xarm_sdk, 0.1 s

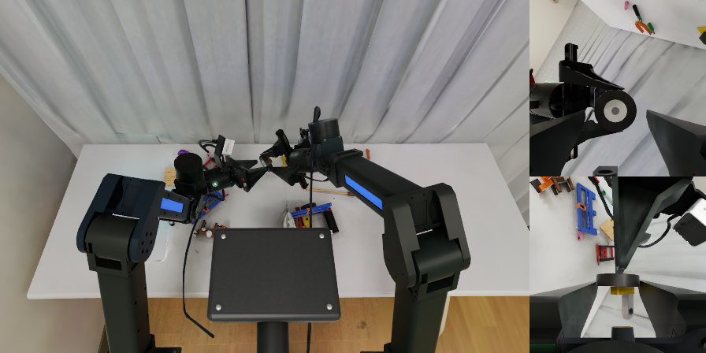R 464 10 200, 33 76 -56, 41 42 81, 48. L 452 34 196, 44 -89 -12, 69 42 -58, 66. Camera 21 13 852, 52 1 -85, 2 -100 0
right.set_servo_cartesian([464.2, 9.8, 199.9, 124.7, -9.8, 149.9])
right.set_gripper_position(479)
left.set_servo_cartesian([452.3, 34.2, 196.4, -101.7, 53.5, -163.1])
left.set_gripper_position(667)

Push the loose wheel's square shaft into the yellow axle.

right.set_gripper_position(44)
left.set_servo_cartesian([455.4, 27.7, 195.5, -102.0, 53.9, -163.4])
left.set_gripper_position(663)
